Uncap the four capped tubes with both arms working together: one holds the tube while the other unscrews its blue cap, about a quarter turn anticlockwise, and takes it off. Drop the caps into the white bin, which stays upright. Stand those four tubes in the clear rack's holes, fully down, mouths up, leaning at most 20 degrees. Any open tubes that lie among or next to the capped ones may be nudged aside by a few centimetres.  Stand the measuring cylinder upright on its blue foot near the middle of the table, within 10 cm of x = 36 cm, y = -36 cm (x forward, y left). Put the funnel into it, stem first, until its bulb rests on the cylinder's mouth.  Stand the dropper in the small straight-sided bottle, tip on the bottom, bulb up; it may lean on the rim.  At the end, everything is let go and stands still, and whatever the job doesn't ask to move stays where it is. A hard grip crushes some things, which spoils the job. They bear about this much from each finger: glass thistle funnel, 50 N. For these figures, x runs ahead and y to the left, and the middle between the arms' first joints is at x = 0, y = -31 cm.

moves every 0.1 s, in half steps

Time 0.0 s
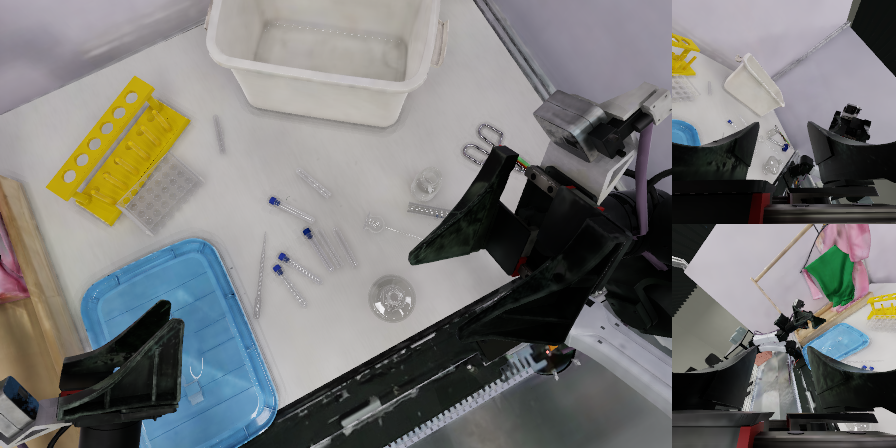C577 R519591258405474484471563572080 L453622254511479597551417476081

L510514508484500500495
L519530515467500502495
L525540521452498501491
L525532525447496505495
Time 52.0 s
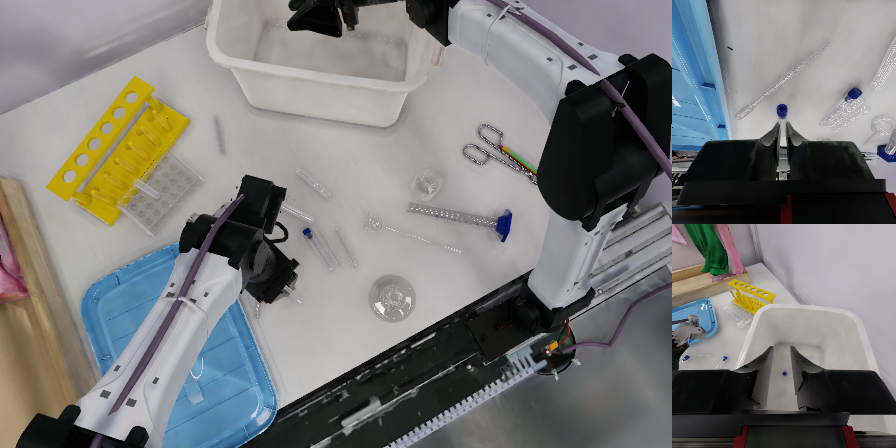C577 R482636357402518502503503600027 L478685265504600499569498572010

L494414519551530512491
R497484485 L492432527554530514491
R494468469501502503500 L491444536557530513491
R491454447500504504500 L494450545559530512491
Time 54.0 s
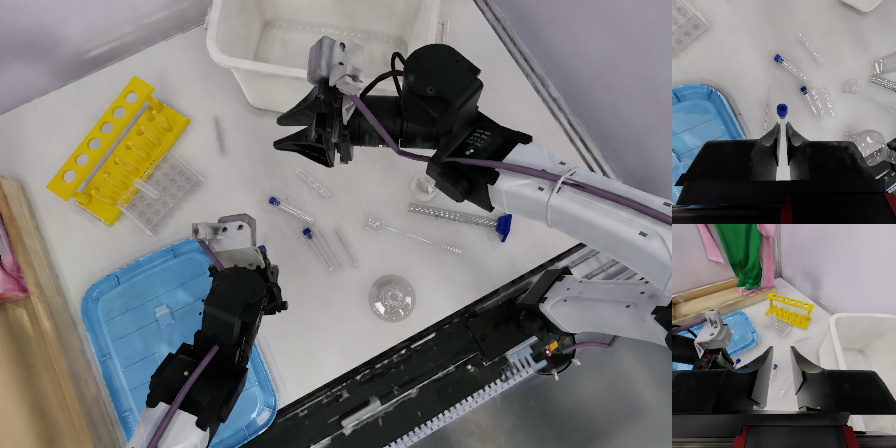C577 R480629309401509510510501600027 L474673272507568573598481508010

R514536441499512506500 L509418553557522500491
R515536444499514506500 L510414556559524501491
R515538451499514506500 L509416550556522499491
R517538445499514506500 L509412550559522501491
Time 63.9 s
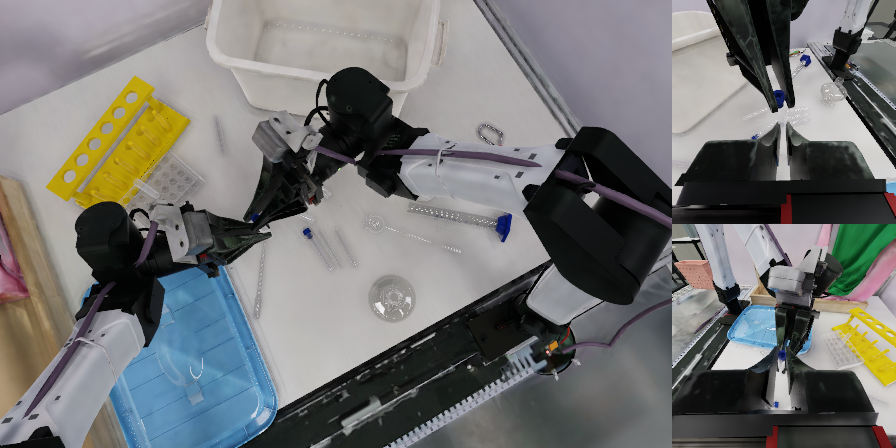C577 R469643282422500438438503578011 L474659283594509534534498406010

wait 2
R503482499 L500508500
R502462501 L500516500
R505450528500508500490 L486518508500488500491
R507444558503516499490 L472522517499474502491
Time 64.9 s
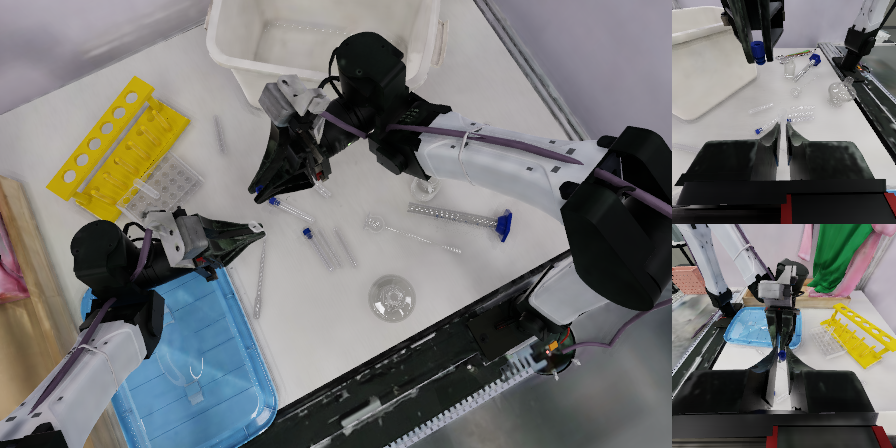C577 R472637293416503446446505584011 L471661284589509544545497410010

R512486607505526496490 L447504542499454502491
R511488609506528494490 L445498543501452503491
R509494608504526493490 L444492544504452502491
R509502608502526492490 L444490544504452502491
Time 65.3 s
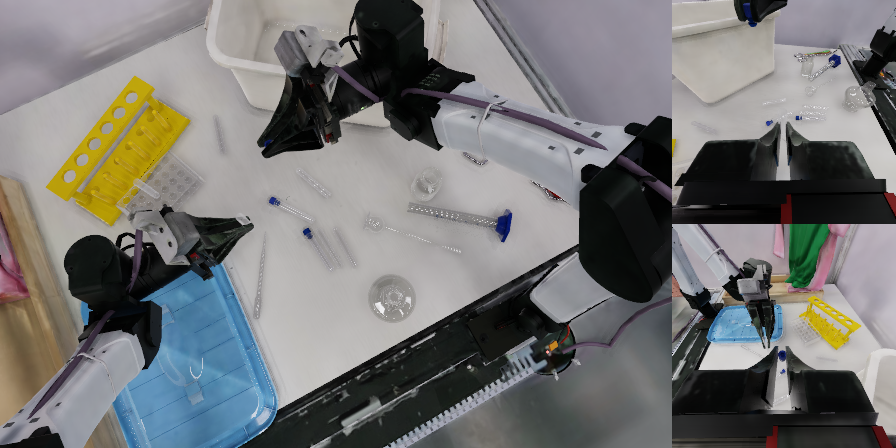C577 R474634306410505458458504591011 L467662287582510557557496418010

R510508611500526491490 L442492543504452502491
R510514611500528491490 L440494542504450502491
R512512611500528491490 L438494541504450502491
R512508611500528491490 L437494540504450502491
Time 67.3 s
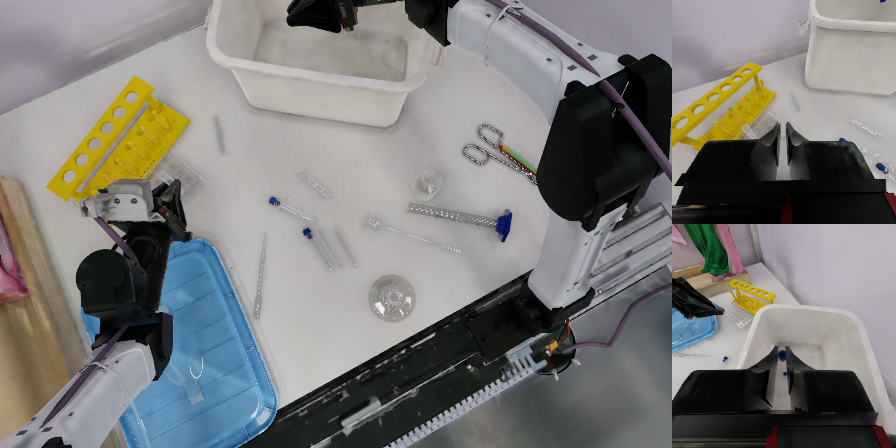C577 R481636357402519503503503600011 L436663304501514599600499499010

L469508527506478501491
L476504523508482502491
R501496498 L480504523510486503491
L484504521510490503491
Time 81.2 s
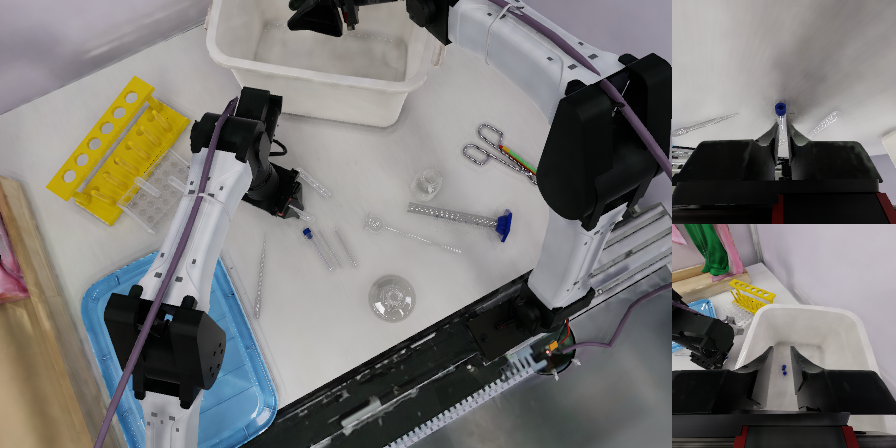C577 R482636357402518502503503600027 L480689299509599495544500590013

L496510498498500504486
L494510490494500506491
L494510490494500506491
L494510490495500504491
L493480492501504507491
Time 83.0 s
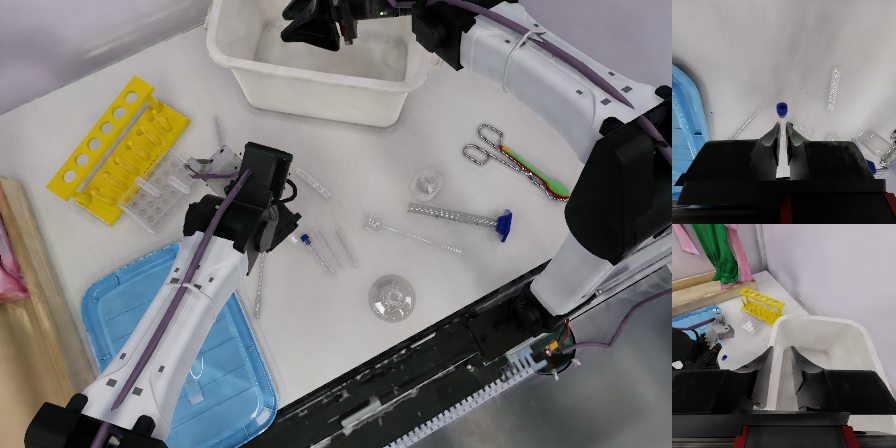C577 R481628347401516504504501600027 L476681290492594532574484565011

R483498431497510505500 L509414530556530506491
R486500435497512505500 L507414529556530506491
R488508443496512503500 L505422519547526506491
R487500429499510506500 L508416518552528506491
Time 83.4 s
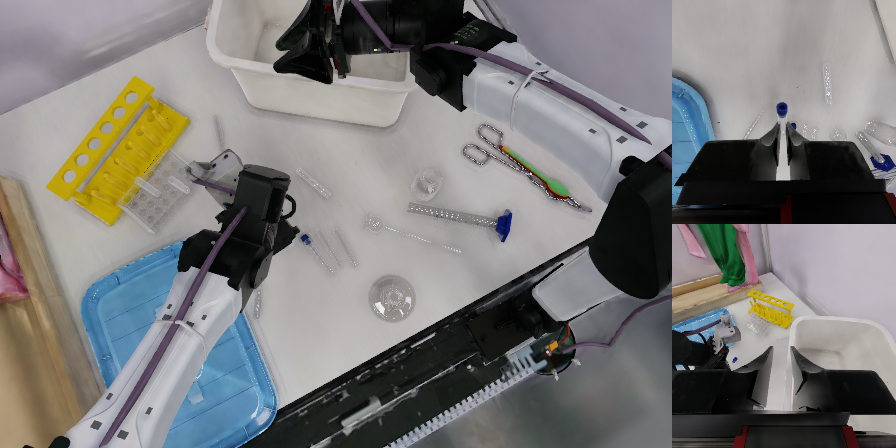C577 R479628336401515505506502600027 L475679289492588547582479553011

R490496428501512507500 L510410524556530506491
R497506439499512506500 L509418516550528505491
R499506436499510506500 L510414519553530507491
R503508433500512509500 L512408525558530507491
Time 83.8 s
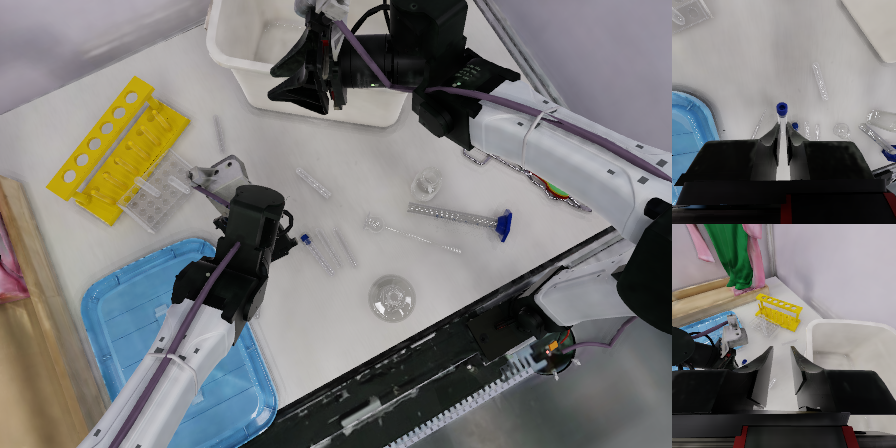C577 R478627325401512507507501600027 L474677289495580560588476540011

R503516445497512505500 L510416519552526506491
R504518434497512505500 L513412518553528507491
R506514435500512509500 L512406523558530507491
R511520447499512506500 L513412518553528504491
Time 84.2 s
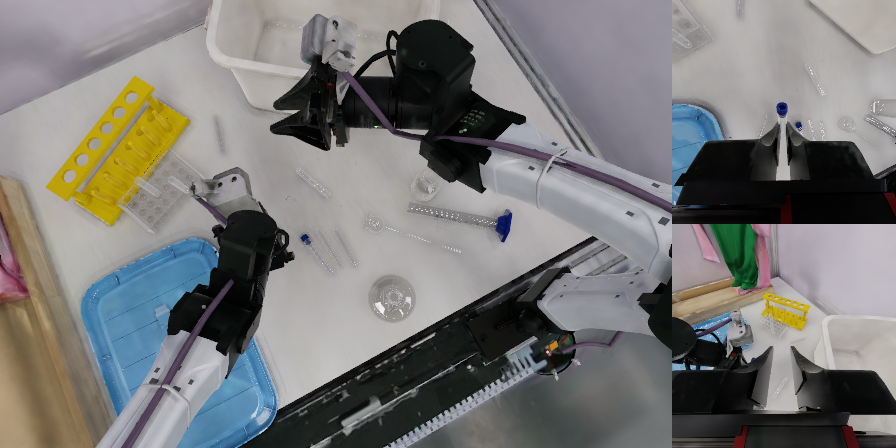C577 R479629312401510509509501600027 L473676287498570572594477524011

R513524439498512508500 L514408517554530505491
R515522440498514508500 L516404520557532504491
R515526449497512505500 L517408519552530501491
R517526441499512506500 L516406516554532502491
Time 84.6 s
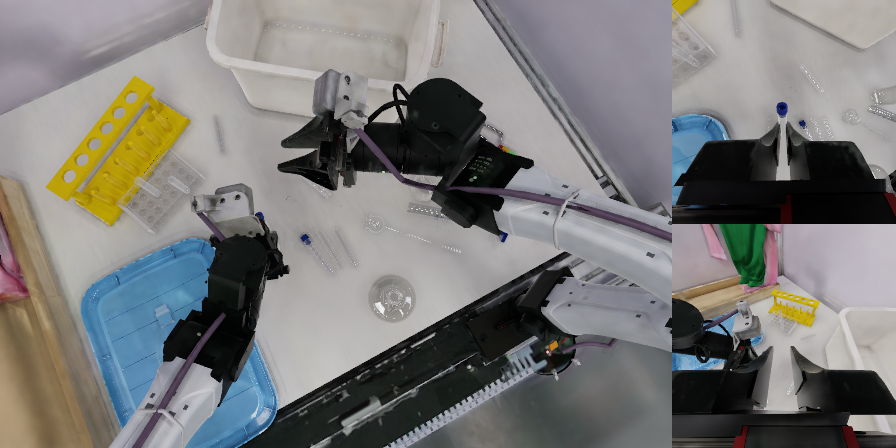C577 R481632303401509511511501599027 L472675286502561579597480513010

R518524443500514509500 L518402517558536502491
R518530451498514508500 L518406512554532502491
R520532443496512507500 L514404512555532503491
R521526445497514510500 L512398516560534503491
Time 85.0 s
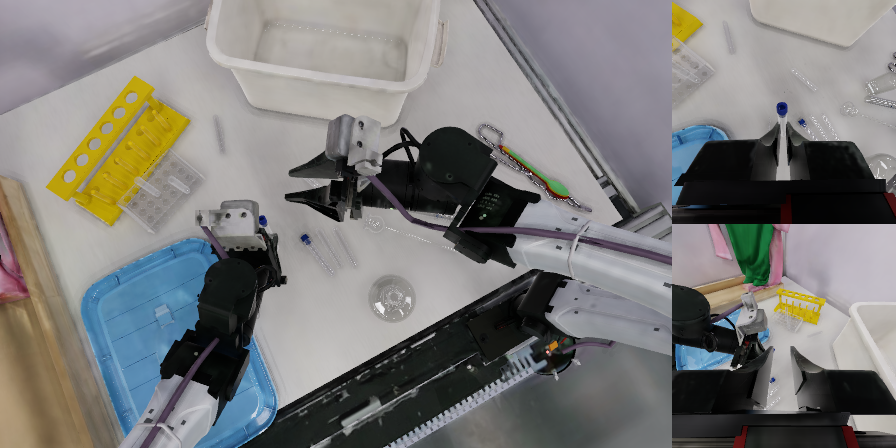C577 R484636293401506513513500599027 L473673285510549587599484497010

R518526455496514507500 L511402513556530501491
R511530451496512507500 L512402511556532501491
R502530463498516508500 L516398513558532502491
R502540463496516507500 L515398510555532503491
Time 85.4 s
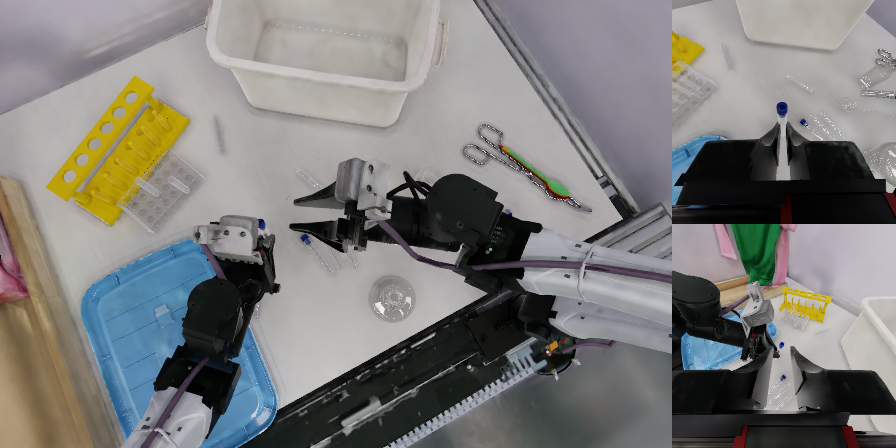C577 R485639283401504514514499599027 L472671284518538591598489485010

R490538476497512505500 L514402508554530502491
R486524501497514505500 L516404509549528502491
R478520515497512505500 L515410506545524502491
R478522511496510503500 L515416506540522502491
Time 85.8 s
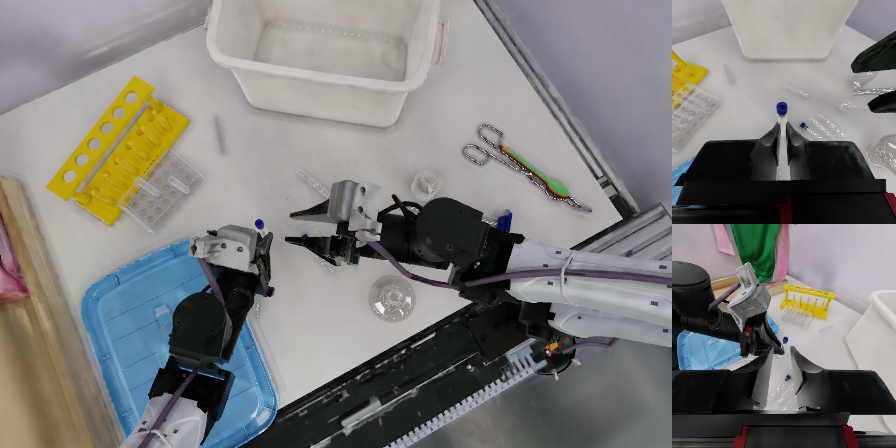C577 R483643281402504517517499599027 L472668285524528593597493477010

R478514506497508505500 L514424503537520500491
R479506505497506505500 L512430502532518500491
R479500505498506508500 L511436501530518499491
R478498506498506508500 L512440500530516500491
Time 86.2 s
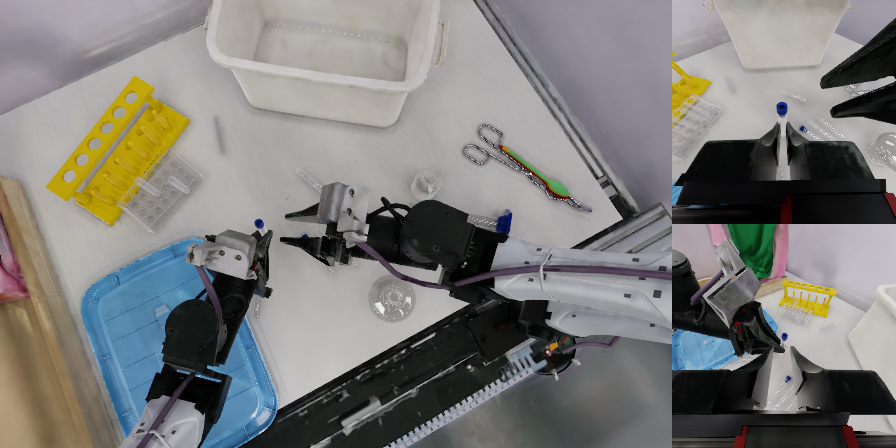C577 R481647282402505518518499598027 L473665285529521593596496471010

R479494505498504508500 L510444499527516501491
R482490504498504508500 L510448499523514499491
R487486502498504508500 L511446501522512498491
R490486501498504508500 L509448500520510497491
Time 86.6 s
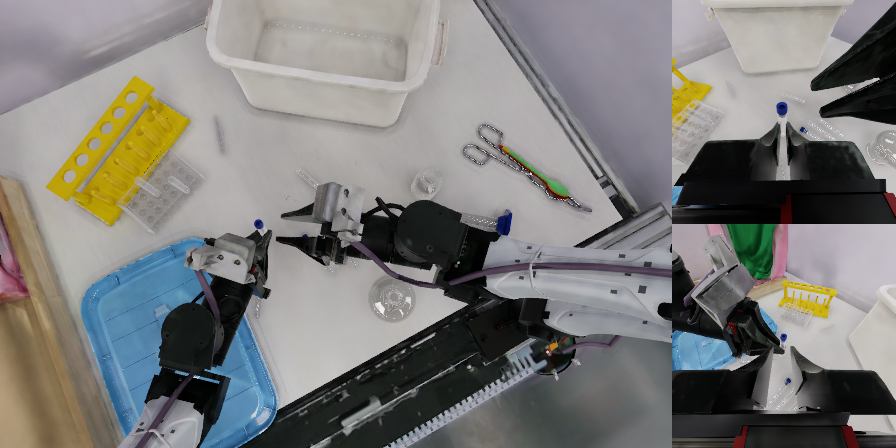C577 R480647282402505518518499598027 L473664285531518593595497469010

R490488501496504507500 L510452499519510499491
R490488501496504507500 L507456499517508498491
R492490502497504505500 L504462500514506499491
R493492501497504505500 L504466502510504499491
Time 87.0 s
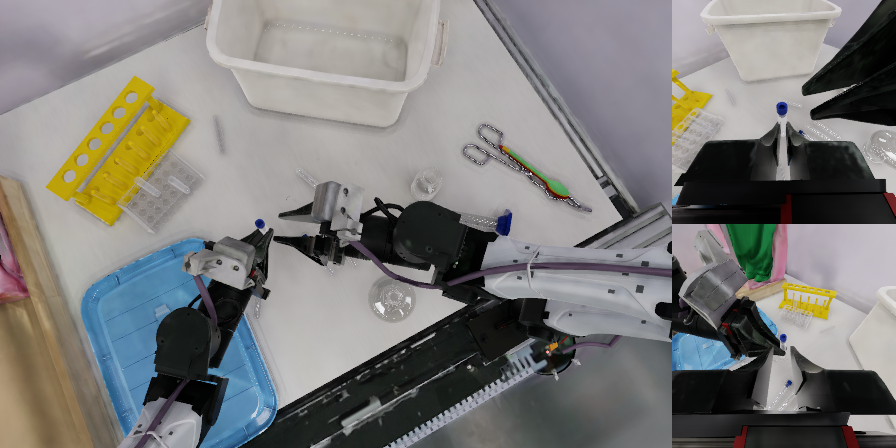C577 R479646282402503519519500598027 L474661285534514593594499466010

R496496503 L502478501507502499491
L500492500
hold
L497508501
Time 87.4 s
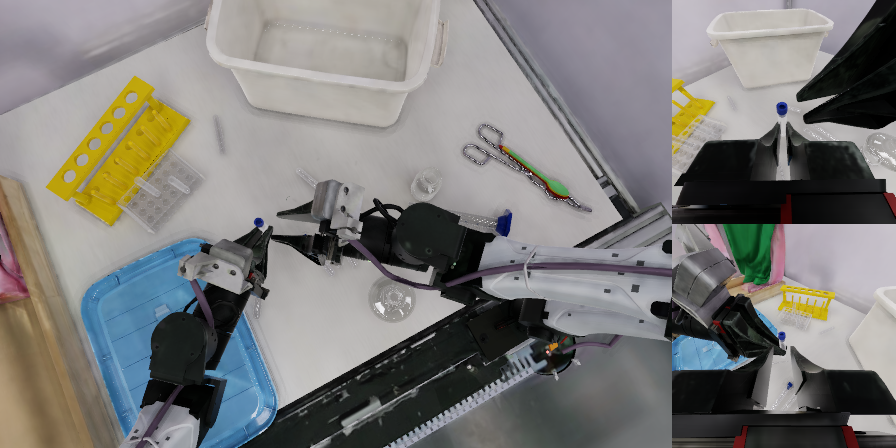C577 R478646282402502520520501598027 L474657285536509593593500464010

L498508499
L498508499
L498508499
L498508499
L500508500
L500508500
L500506500
L498506499
R487500502 L500506500
R477500504 L500506500
R468498505 L500506500
R476498503 L500506500
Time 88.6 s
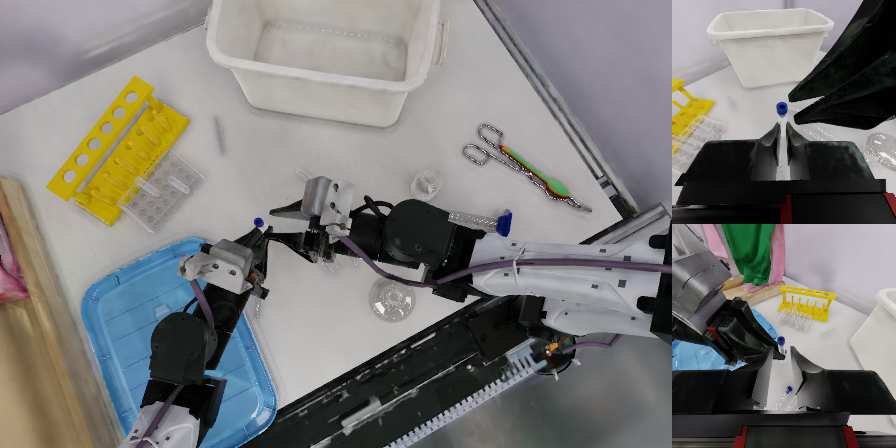C577 R475646283402502520520502598027 L474657285536509593593500464010

R481496501 L500506500
R483496502 L500506500
R480496503 L500504500
R477498504
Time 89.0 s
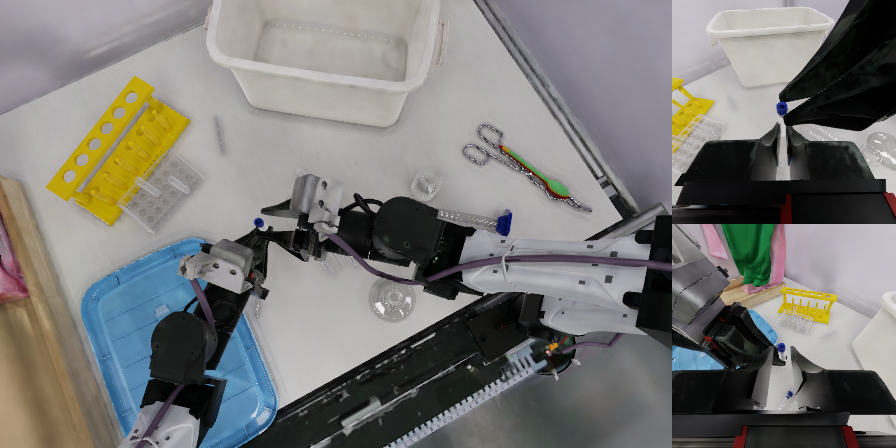C577 R473646284402502520520502598027 L474658285536510593593500464010

R480496503
R482496504
R487498502
R493498501
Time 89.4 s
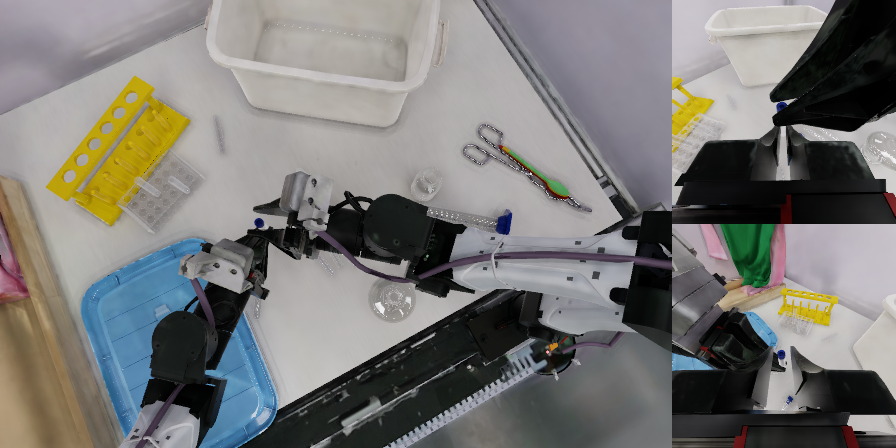C577 R470645284402502520520502598027 L474658285536510593593500464010

hold
hold
R498496499
hold
hold
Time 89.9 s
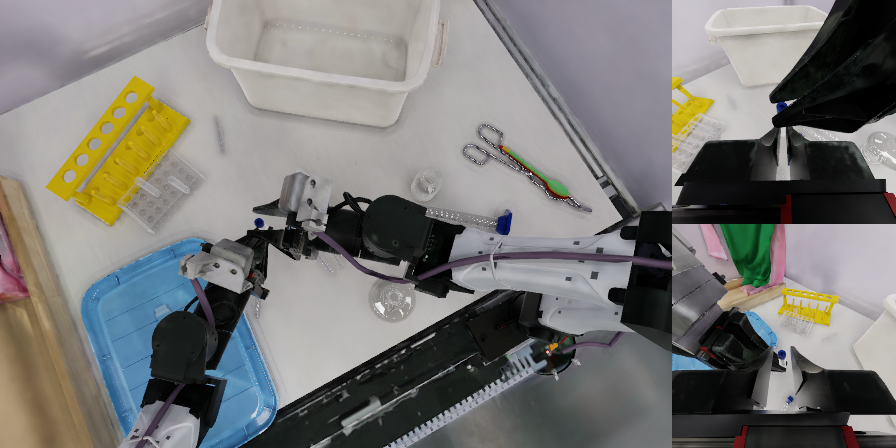C577 R470646284402503520520502598027 L474658285536510593593500464010

hold
hold
hold
hold
hold
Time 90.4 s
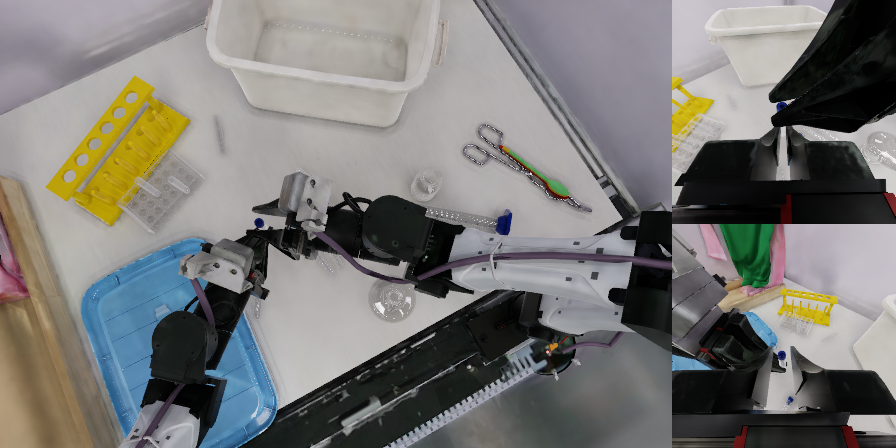C577 R470645284402502520520502598027 L474658285536510593593500464010

R500500500502500501472
R500500500502500501472
R500500500500500500482
R499502502500500500490
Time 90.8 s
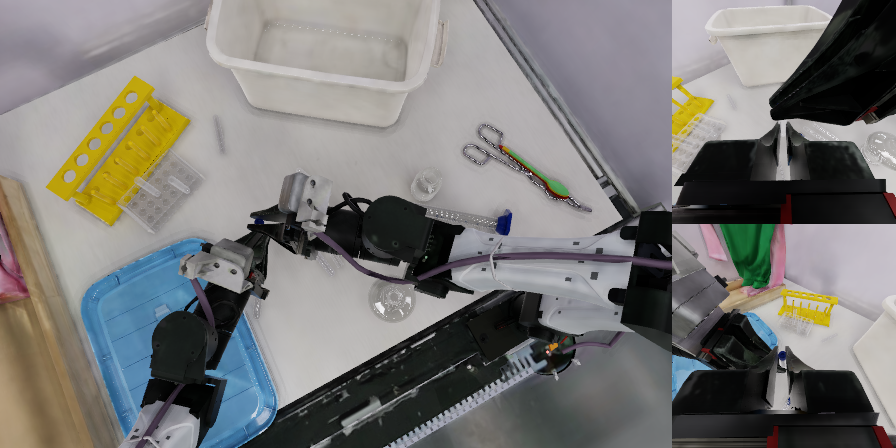C577 R470645284402502520520502598011 L474658285535510593593500464011

R501502503500500500490
R499502502500500500490
R500500500500484500490 L501498498500516500491
R501500498501466498490 L503498499500532500491
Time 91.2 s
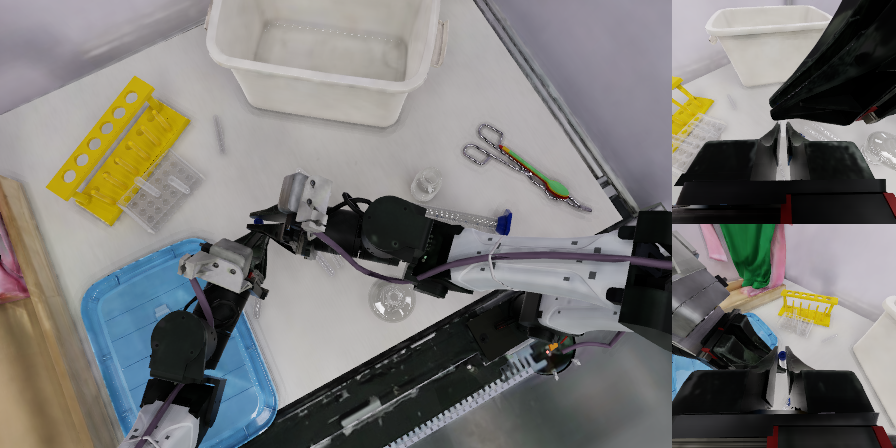C577 R469645284402502518518502598011 L474658285537510592593499462011

R501500494501450498490 L504500497500548500491
R501498494501442498490 L509498500500558500491
R505498491501440498490 L510498499500562500491
R507500488501438498490 L513500493499564502491
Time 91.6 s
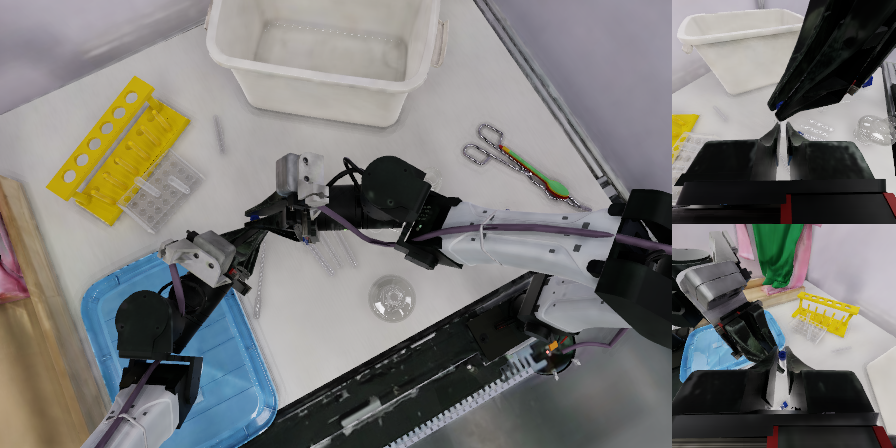C577 R468644285400501494494502600011 L473658286558509581581499442011

R509500484501434498490 L516504488499566502491
R512500482501434498490 L517508486496566503491
R513498480499432497490 L516510484497568501491
R517494477499432497490 L519512478496570500491
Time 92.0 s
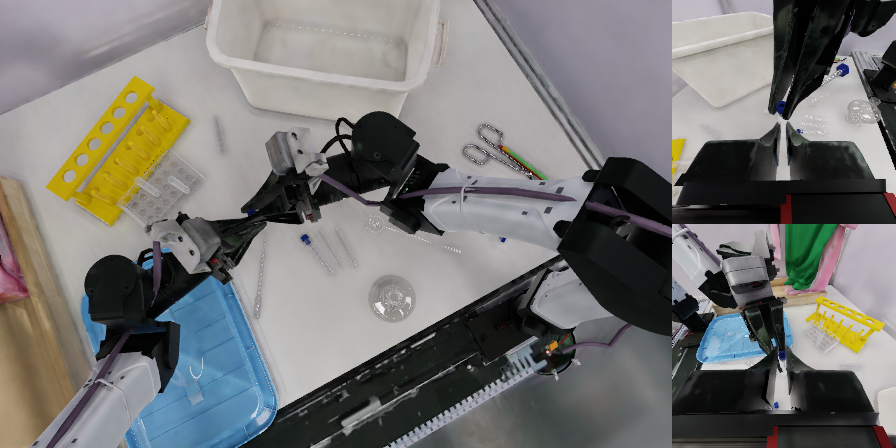C577 R468644286404500471471502596011 L472657287575508566566500425011

R516490475499430497490 L521514475496572500491
R520490472499430497490 L523516471496572500491
R522502473497446494490 L521508470496556500491
R525518480493464487490 L516504470496538498491
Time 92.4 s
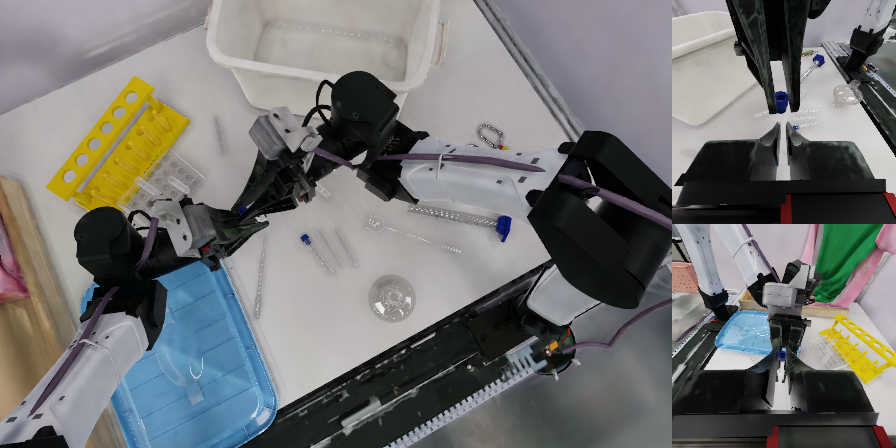C577 R466639284417497445445497583011 L473659287590510543543501410011

R527522485492480486490 L512504470495524497491
R521520491492490486490 L508500477496516495491
R517518498492494489490 L506496485497512496491
R513516501492496489490 L506492489497510496491
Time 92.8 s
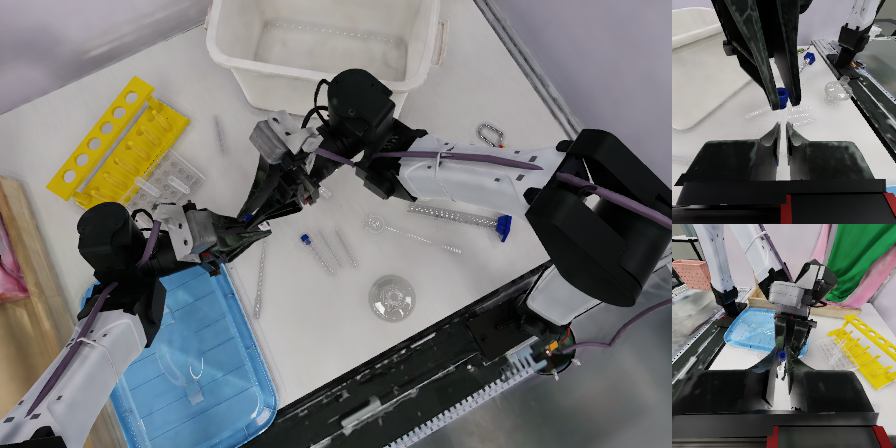C577 R468640282421499439439499579011 L474660284593510536537499407010

R512514502493498492490 L504494493499508497491
R508510502495500493490 L502494496
R504508500
R502506496
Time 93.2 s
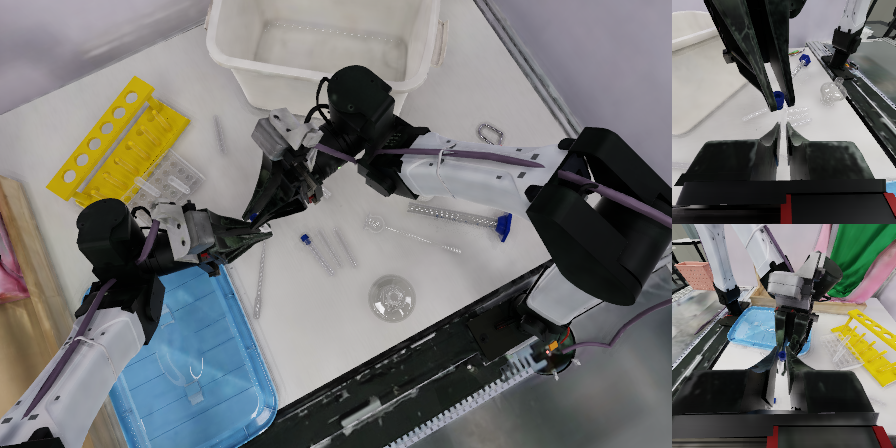C577 R469642283422500438438503578011 L475659283594509533533498406010

hold
hold
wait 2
R501480498 L499508502
R501460498 L499516502
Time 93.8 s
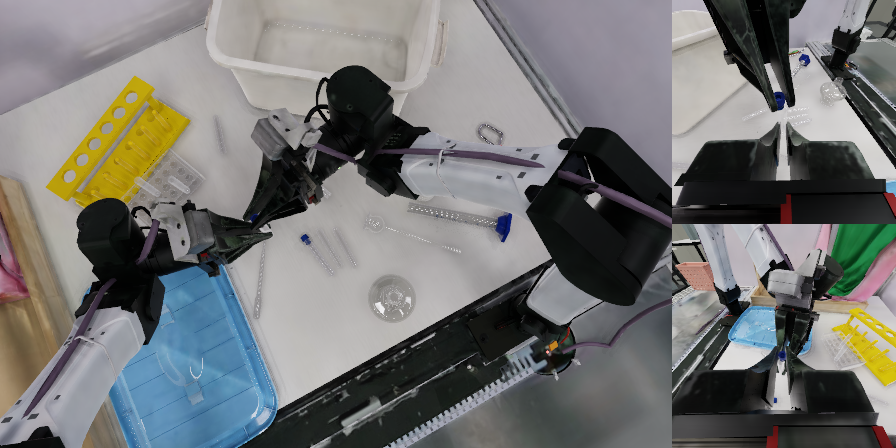C577 R470642282422500438438505578011 L475660283594509532533497406010

R505450528501512498490 L470518513500484500491
R508440557505522498490 L441514524502470501491
R506446560507522499490 L442508523502470501491
R509462576506530497490 L436506524500464500491
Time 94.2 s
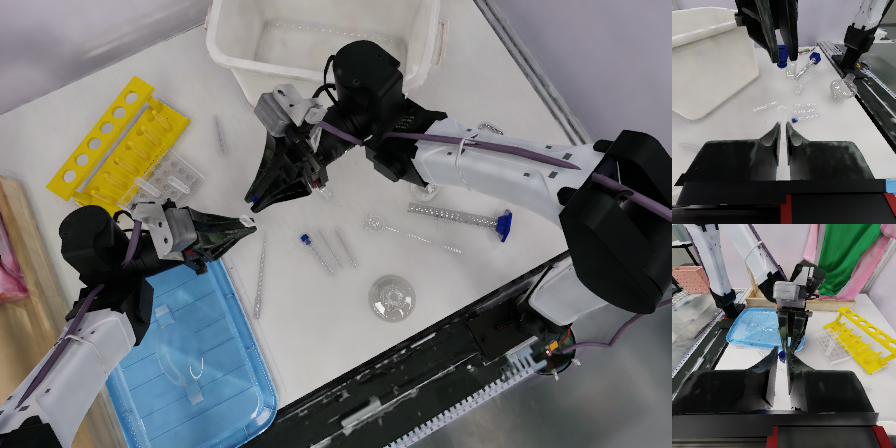C577 R471636289417502444444505583011 L467661286591509541542498409010

R508482580504534493490 L438504525500462500491
R508492580504534493490 L438506525497462501491
R512486591506538494490 L429504529497458501491
R510480594507538495490 L426502530497456501491
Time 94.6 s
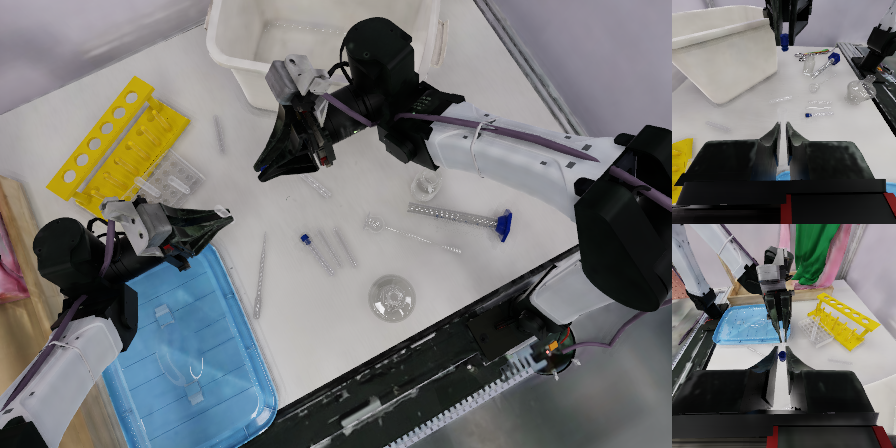C577 R473638300409507458459508591011 L458661290583509555555498417010

R510474594509536496490 L430502528498456499491
R511472600509536496490 L428502527498456499491
R513476601509534496490 L427500528500456500491
R514482604509532496490 L426498530500456500491
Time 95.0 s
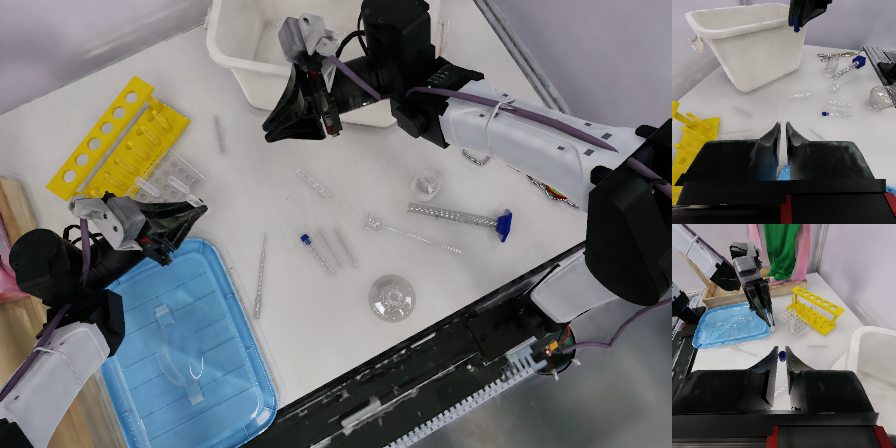C577 R475636314404511474475506597011 L448660294572509569569498428010

R508488577506524497490 L445502522500464500491
R507494579505522496490 L445502522500464500491
R506504584501520494490 L440502522500462500491
R508506601501522494490 L429502525498458499491
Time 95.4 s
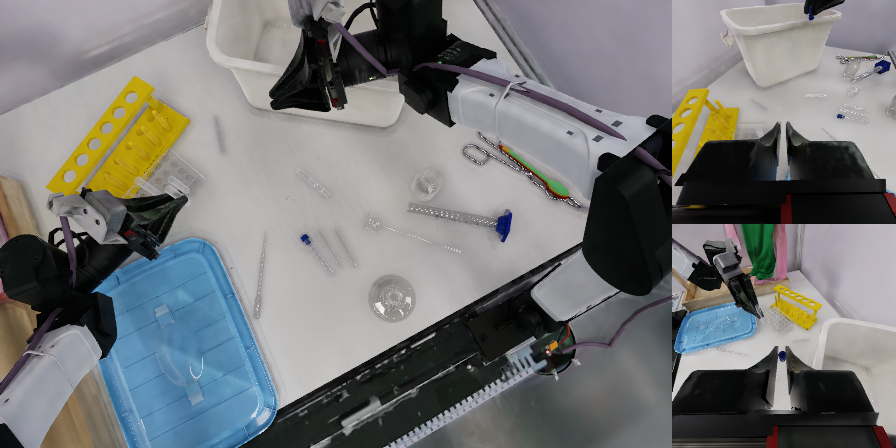C577 R477635325402513485486504599011 L440660297562509578579499438010

R509504583503518495490 L441502520498464499491
R508504580503516495490 L446510518500468500491
R508502580502512496490 L453514520502470501491
R507500591504512497490 L452520521503470499491
